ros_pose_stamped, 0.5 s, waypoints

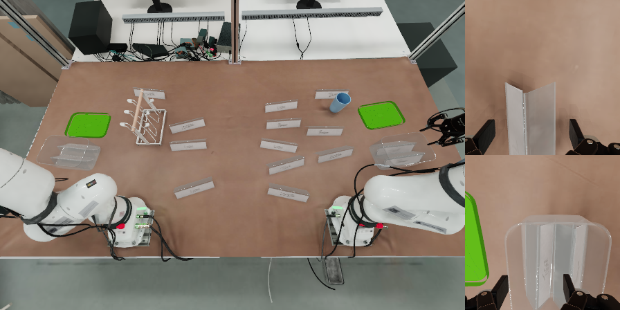R 324 -899 151, 1 19 -98, -99 -16 -4, 69. L 68 967 14, 0 -1 -100, 98 21 0, 89. Camera -53 22 936, 35 1 -94, -1 -100 -1
right_pose: {position: {x: 0.3242, y: -0.8985, z: 0.1514}, orientation: {x: -0.758, y: 0.645, z: 0.061, w: 0.076}}
right_gripper: {position: 0.0693}
left_pose: {position: {x: 0.0676, y: 0.9669, z: 0.0142}, orientation: {x: 0.628, y: 0.778, z: -0.005, w: 0.005}}
left_gripper: {position: 0.0888}

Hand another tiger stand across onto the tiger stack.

right_pose: {position: {x: 0.3214, y: -0.8990, z: 0.1830}, orientation: {x: -0.751, y: 0.653, z: 0.077, w: 0.063}}
right_gripper: {position: 0.0699}
left_pose: {position: {x: 0.0647, y: 0.9687, z: 0.0077}, orientation: {x: 0.626, y: 0.780, z: 0.000, w: 0.000}}
left_gripper: {position: 0.0885}
